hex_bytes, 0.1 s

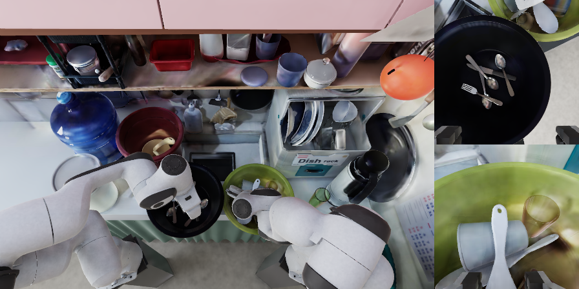R 158 1107 380, 25 86 45, 89 -2 -46, 35. L -123 923 312, -1 100 0, 54 1 -84, 78. Camera 1233, 0 86 51, 100 0 0

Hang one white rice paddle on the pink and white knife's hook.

8008008008008008008DA800800800800800800002
